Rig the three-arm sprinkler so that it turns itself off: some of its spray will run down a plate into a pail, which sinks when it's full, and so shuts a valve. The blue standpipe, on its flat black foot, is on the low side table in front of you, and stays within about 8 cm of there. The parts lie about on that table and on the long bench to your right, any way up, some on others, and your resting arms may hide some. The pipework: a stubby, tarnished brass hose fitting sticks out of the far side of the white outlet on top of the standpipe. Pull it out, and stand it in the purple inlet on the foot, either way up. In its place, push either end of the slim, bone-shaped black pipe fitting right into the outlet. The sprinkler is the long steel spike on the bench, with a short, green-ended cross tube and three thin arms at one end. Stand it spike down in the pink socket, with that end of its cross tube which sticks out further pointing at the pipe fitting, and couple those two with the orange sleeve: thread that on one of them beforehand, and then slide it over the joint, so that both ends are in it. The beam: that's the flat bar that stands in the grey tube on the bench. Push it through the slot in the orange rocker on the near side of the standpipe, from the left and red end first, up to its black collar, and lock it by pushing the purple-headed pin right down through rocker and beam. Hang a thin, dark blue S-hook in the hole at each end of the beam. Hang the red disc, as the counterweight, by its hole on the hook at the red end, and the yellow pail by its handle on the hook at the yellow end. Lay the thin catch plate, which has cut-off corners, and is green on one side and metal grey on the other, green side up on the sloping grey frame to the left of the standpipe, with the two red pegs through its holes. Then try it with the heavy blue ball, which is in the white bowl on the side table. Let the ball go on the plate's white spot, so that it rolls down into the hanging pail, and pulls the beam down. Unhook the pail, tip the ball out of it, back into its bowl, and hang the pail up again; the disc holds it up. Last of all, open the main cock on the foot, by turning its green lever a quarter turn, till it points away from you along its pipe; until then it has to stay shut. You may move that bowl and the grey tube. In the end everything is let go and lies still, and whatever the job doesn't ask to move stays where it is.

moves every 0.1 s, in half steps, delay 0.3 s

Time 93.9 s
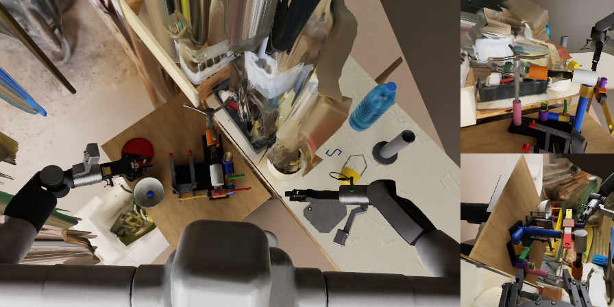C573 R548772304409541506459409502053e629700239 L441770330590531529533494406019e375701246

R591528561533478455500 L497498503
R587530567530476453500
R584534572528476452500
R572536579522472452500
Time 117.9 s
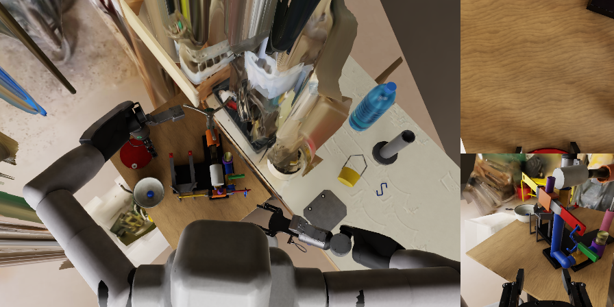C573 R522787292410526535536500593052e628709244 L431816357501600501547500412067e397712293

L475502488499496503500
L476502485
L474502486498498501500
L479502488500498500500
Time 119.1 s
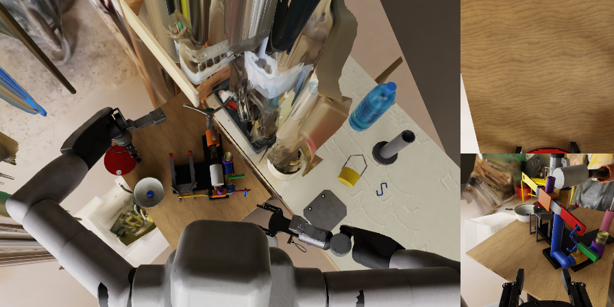C573 R522787292410526535536500593052e628709244 L417816352500600500553500415067e391710286

L499502496
L499502496
L499502496
L499502496
L499502496
L499502496
L499502496
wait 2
L505494502
L513488506
L518464511502500499460
L521442512504502499460
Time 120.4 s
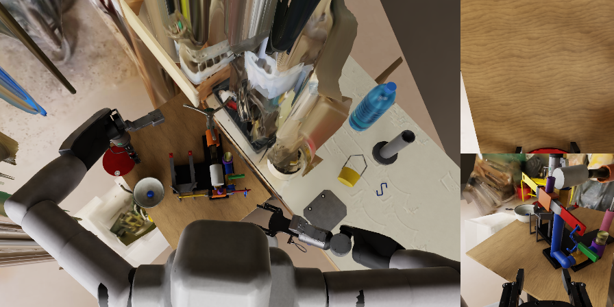C573 R522787292410526535536500593052e628709244 L416816351500600500553500415067e390710286

L513436495511514500472
L509440476518526502492
L494452453528534501500
L485458444536538500500
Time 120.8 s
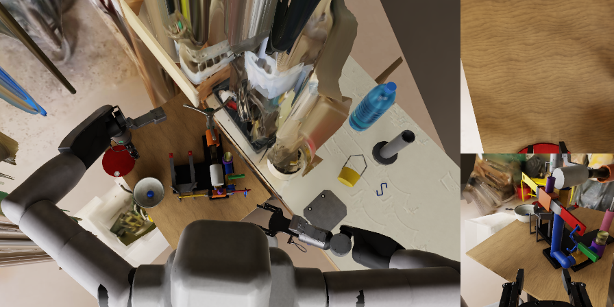C573 R522787292410526535536500593052e628709244 L418810351499600500551501414032e388707283

L471476434540536501500
L467488435544536499500
L460502433546534497500
L455512437546532497500
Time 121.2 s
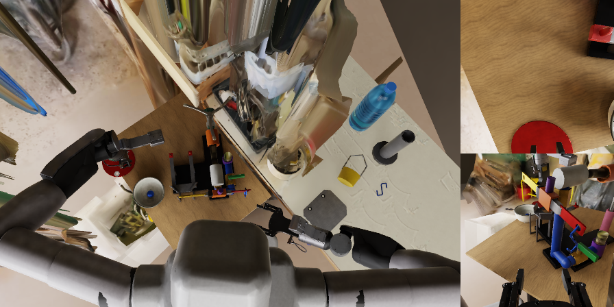C573 R522787292410526535536500593052e628709244 L415801342499597522528522407027e379702264

L448522442546530497500
L445526445546528497500
L439536453546526497500
L438542462546526499500
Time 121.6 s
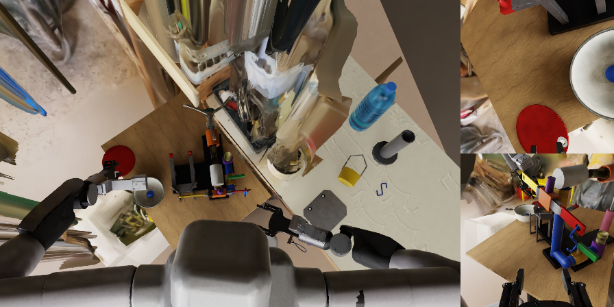C573 R522787292410526535536500593052e628709244 L408801331510583555503555416027e375699236

L443548482546524499500
L450552496546522497500
L467552520539518497500
L480554533535516498500e534618603
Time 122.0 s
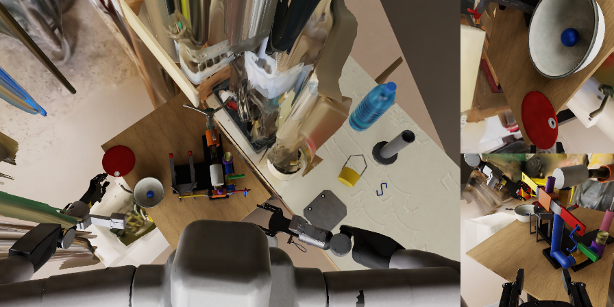C573 R522787292410526535536500593052e628709244 L397806324525557578491582443027e375700236

L500544530521512499500e528594539
L495528521512502498500
L498512511506500498500
L501502508
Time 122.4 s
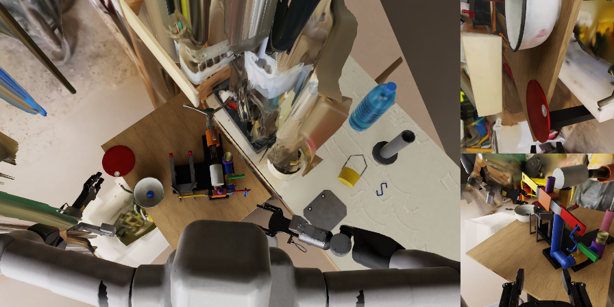C573 R522787292410526535536500593052e628709244 L391814329535533587488594469027e378715259

L500496506
L501494508
L501494508
L501494508
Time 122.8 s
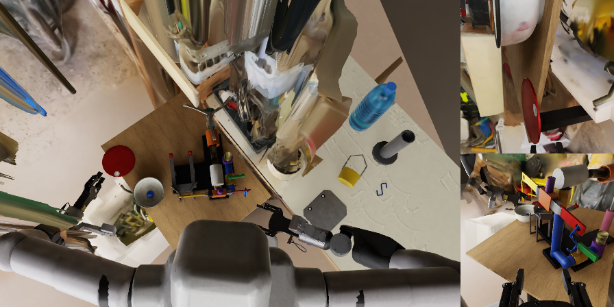C573 R522787292410526535536500593052e628709244 L390817330536531588488595472027e381721261

L503494508
L501494508
L501494508
L501494508
L501494508
L501494508
L500496506
L502498506
L501498504
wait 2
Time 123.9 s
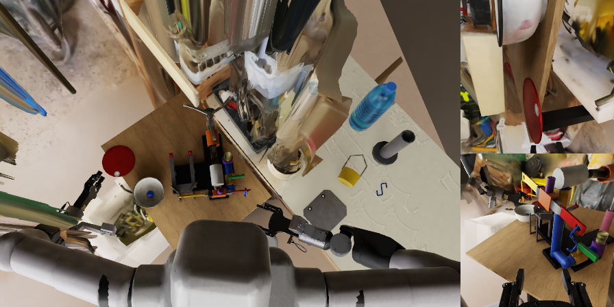C573 R522787292410526535536500593052e628709244 L390817331536530588489595472027e381721261

L506500511
L508500518
L517500532
L521500541
L521498537e502508499
L516500528e501508496
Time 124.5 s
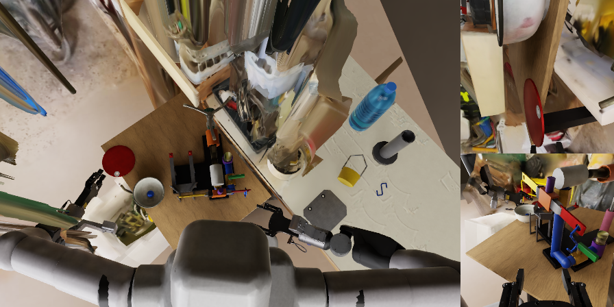C573 R522787292410526535536500593052e628709244 L391817333536530588489595472027e381722262

L504500511502498499472
L501500502500500500472
L499500498500500500484
L499504498498500501491
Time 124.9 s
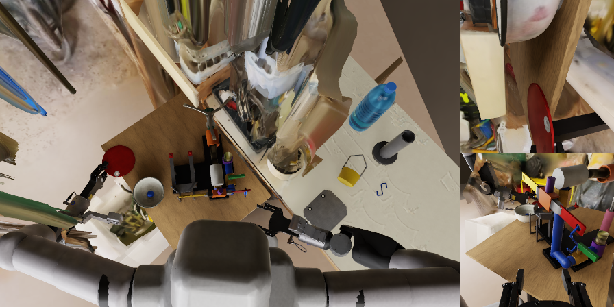C573 R522787292410526535536500593052e628709244 L394817340536529589489596473022e381722262

L499504498498500501491
L501502497498500501491
hold
hold
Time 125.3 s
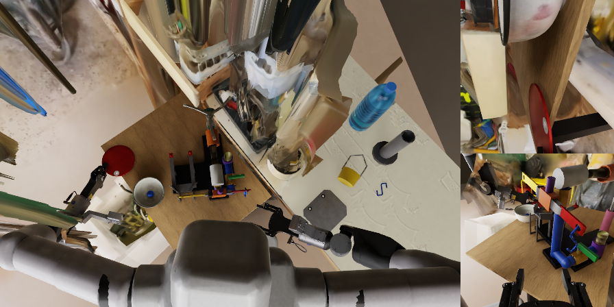C573 R522787292410526535536500593052e628709244 L394816340536528589490596474009e381723262

L499504498
L499504498
L499494498
L499486498
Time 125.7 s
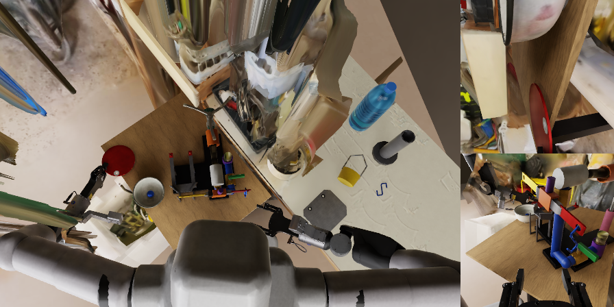C573 R522787292410526535536500593052e628709244 L394816340536529589490596473009e381722262

L499474498
L499468498500500500493e484472472
L499470498500500500494e486476473
L497476497
L499486498
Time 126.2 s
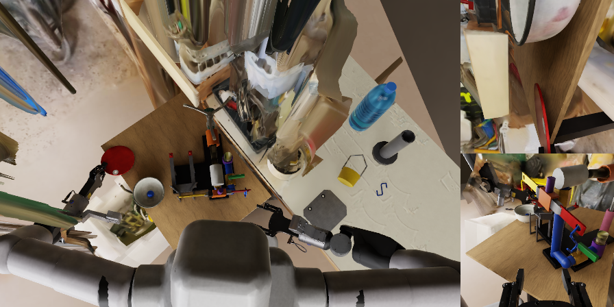C573 R522787292410526535536500593052e628709244 L395812340536529589489596473005e380719260

L499490504
L501496504
L501496504
L501496504
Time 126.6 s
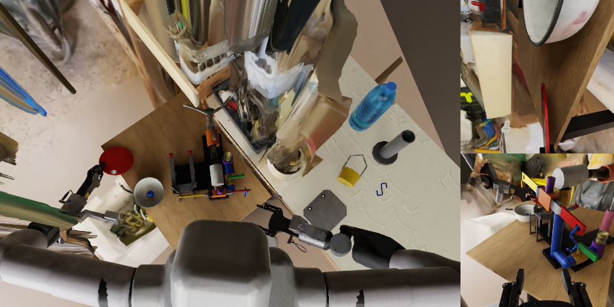C573 R522787292410526535536500593052e628709244 L394809339536530588489595472003e378715256

L501496502
L499496503
L499496503
L499496503
L499496503
L499496503
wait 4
R502492499501494497472 L500488500
R504486499501488496472 L500476500
R510464503502476493482 L510454503503500497497
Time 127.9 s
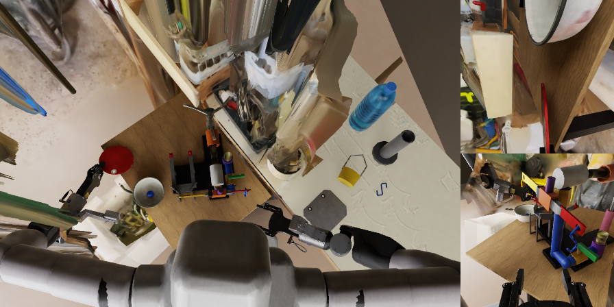C573 R522787292410526535536500593052e628709244 L394808340536529588489596473003e378715256

R513450502500464489500 L519436506506502494497
R513434512507456485500 L541422513512504485497
R507426519511454483500 L560418520517506475497
R493422528520456485500 L576410522521508469497
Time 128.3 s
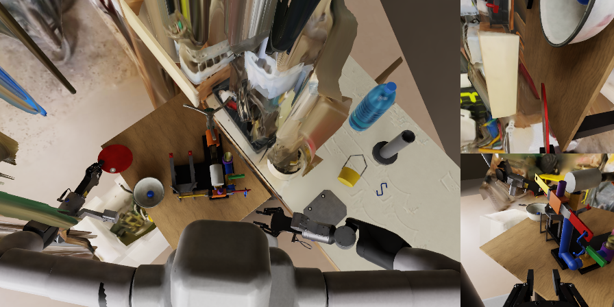C573 R523783289407530521522501598025e628706243 L395802340537528589490596474003e376711254

R483424531524456485500 L579406521521508469497
R466422537531458487500 L582404522523510469497
R454422544539462491500 L580402523523510469497
R438426547546466492500 L582406522521510469497
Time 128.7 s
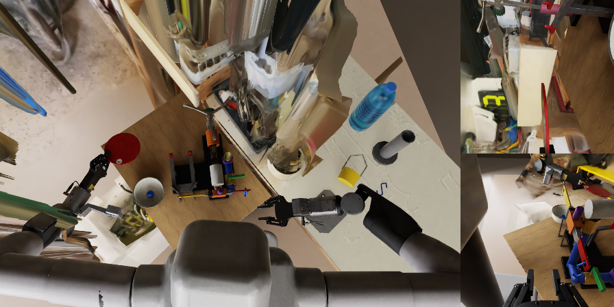C573 R524770291409541492488494599025e628703243 L407785344544510589506599486003e376708251

R427428553551470493500 L580404523521510469497
R417430554556474497500 L570418518518508473497
R412434556559478501500e462538585 L558432516516506478497
R407442556560484502500e456540581 L541456509512504485497e504518505
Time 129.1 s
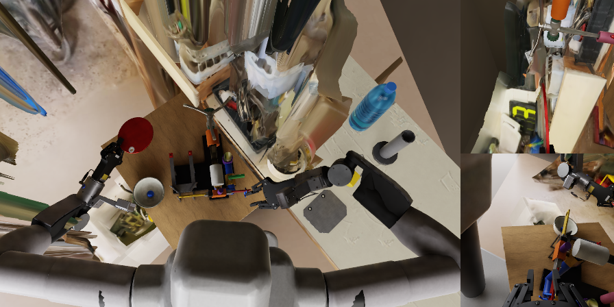C573 R514756300417553483463470588025e626709256 L423765348549485586527596501003e376708253

R402448553560486507500 L528472507507504491497e502516499
R401456549558488509500 L513494500
R402460553558492509500 L508500497
R402470553558496509500 L504502499
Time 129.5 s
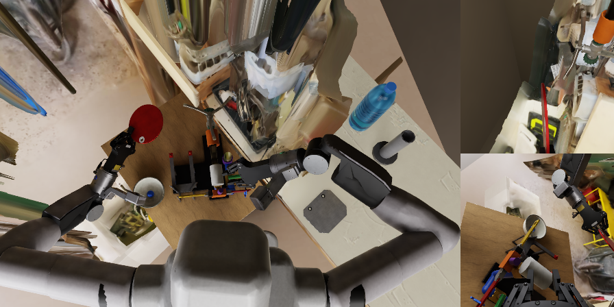C573 R497745313419559496452438562025e618715273 L433752351549469581540591510003e377711255

R401474551556498510500
R406486545554500509500e436538548
R410496546552502509500e435544539
R428514531541504507500
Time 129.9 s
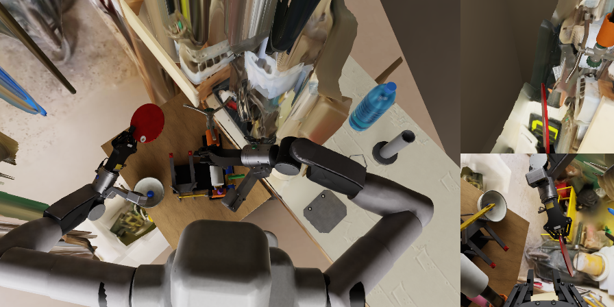C573 R478737325416550519455415526025e608719286 L434751351549469581541591510003e377712255

R448528522530506502500
R472530510519506500500
R485530501510506499500
R495518498
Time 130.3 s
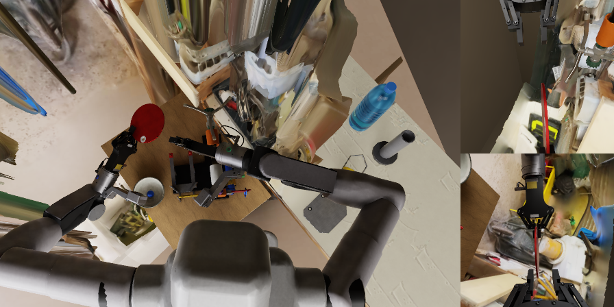C573 R462737335415536538460409495025e597726293 L434751351550469581541591510003e377712255

R495508493
hold
hold
R489504504498498501500
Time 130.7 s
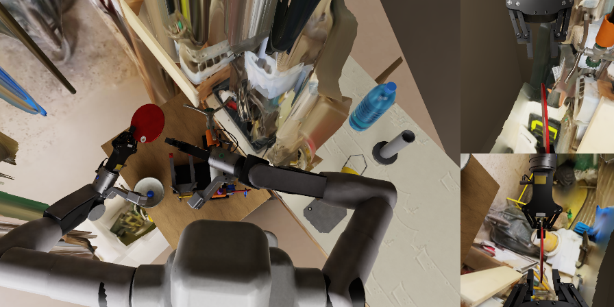C573 R460741336416534543459410490025e594728294 L434752351550469581541591510003e377712255

R480508509
R471514519498498501500
R463516521498496501500
R463516528
R466512529
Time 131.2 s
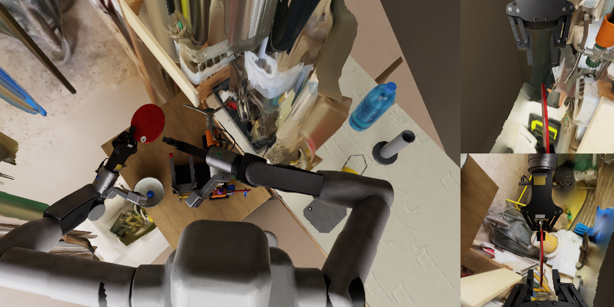C573 R457742337416533542459409490025e592729295 L434752351550469581541591510003e377712255

R472508524
R477506519
R487504511500500500476
R495500504500500500476
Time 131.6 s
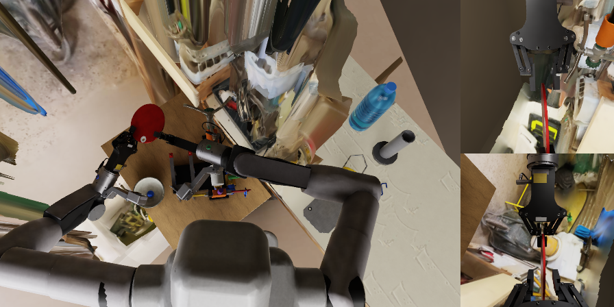C573 R450745343415534541460409491025e585730298 L434752351550469581541591510003e377712255

R498500501500500500487
hold
hold
hold
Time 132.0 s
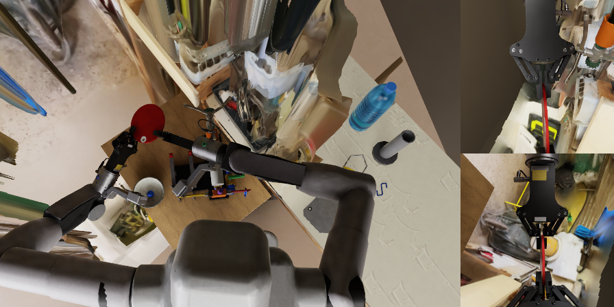C573 R448746344415533541460409491003e583730300 L434752351550469581541591510003e377712255

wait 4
L500500500500500500521
L500500500500500500521
L500500500500500500517
hold
hold
hold
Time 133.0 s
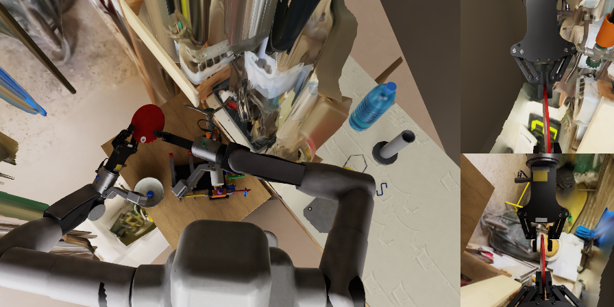C573 R448746344415534540460409491003e582730300 L434752351549469581541591510022e377712255

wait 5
L491506493
L483512487
L459526474
L443534465
R497486497499498503498 L452534470492500501500
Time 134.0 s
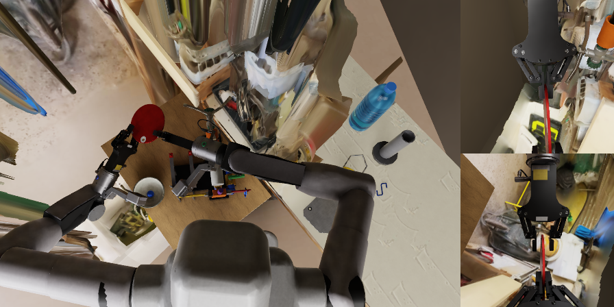C573 R448746344415534541460409491003e582730300 L433752351550468581542590510024e377712255

R494472496499498504498 L469528479487504498500
R488442489497494510498 L490520484473510495500
R481420481494492513498 L504520486461514492500
R488406470487490517498 L510510486456516488500
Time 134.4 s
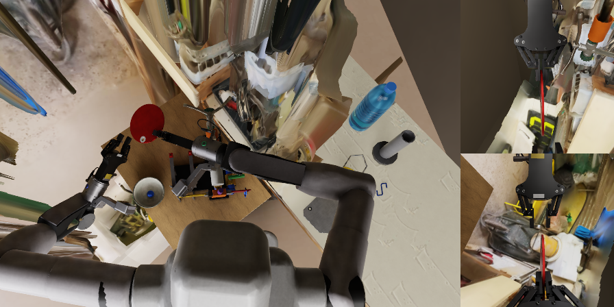C573 R447744344414533540461409491003e582730300 L425757345550470581543590507024e376710253

R498408456479488518498 L512510487451520487500
R516424450465490516498 L511506488451520487500
R530438445457492515498e517522481 L511504488451520487500
R545458440450492513498e526534470 L512506487451520487500
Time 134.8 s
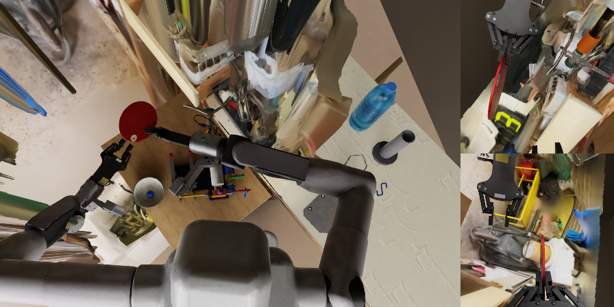C573 R445729339409527532470405497003e582729301 L426762342558491581548584475024e375704247

R552474437443492513498 L512506487454520489500
R558492442440494510498 L514508487454520489500
R561502445439496508498 L512508487453520487500
R564514446441496506498 L509510490451520487500
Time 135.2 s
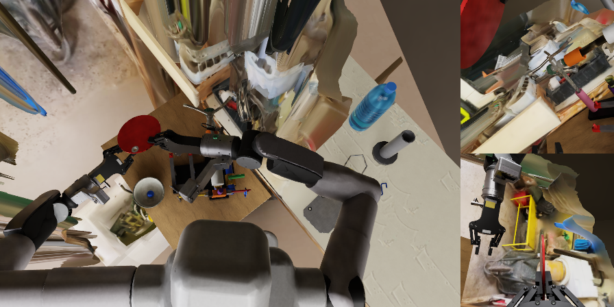C573 R452718327405526516479406529003e587732297 L429765339570514570549562438024e375698241

R566524447440496504498 L509512490452520489500
R570534450439498502498 L510510492456520488500
R570538452439500502498e546532418 L510508492458518489500
R574546451437500501498e549528409 L506506498470512493500
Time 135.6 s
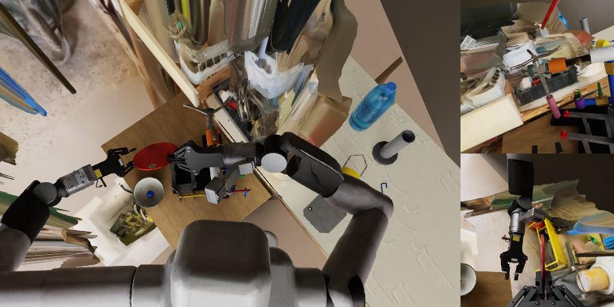C573 R464718315403524500482427566003e596737287 L433768335582529550542529414024e375698241

R574552451437500501498 L503502501483506495500
R578564456436502499498 L501502502493502498500
R580572457435502497498
R586586462437504494498
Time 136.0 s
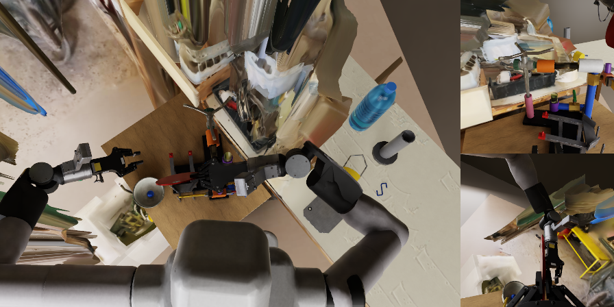C573 R479724304403520489482462591003e606741271 L435769333589534531533502406024e375701246

R587594465439506494498
R586604474442510491498e540450420
R586610479445512489498e529454437
R580614487454514489498
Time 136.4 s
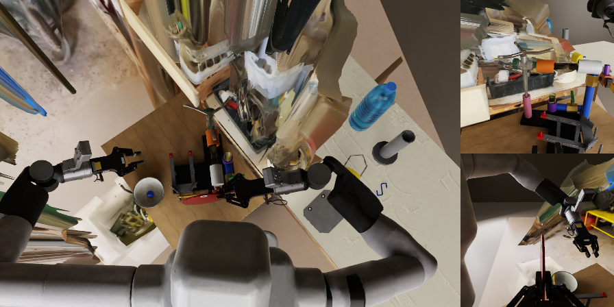C573 R495738296403514483483505598003e618735253 L435770333589534530532500405024e375702246

R575618495459514487498
R566618507468514486498
R559620518476516485498
R544602523485514486498
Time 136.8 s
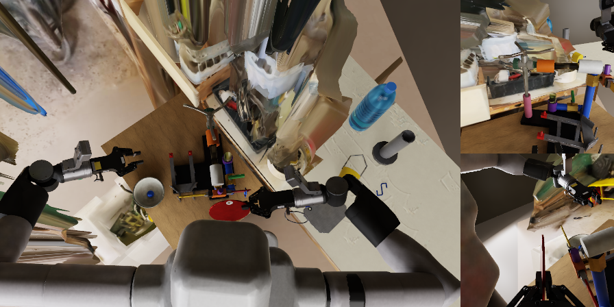C573 R512759293402516486493539592003e623727242 L435770333589534530532500405024e375702246

R531586523490512489498
R512556523494508494498
R502534523
R496512512
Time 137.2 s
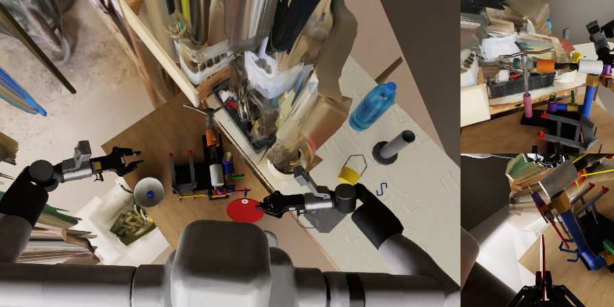C573 R523781298403524494507552585003e623728240 L435770333589534530532500405024e375702246

R497502503
hold
R499500496
R499502496
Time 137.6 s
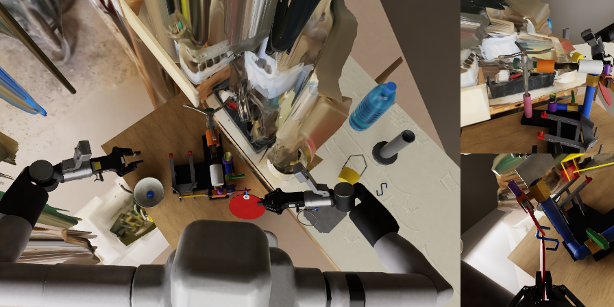C573 R524787301404526496511554584003e621733241 L435770333589534530532500405024e375702246

R499502496e496508495
R499500496
R497500497
R497500497
R499500496
R499500496
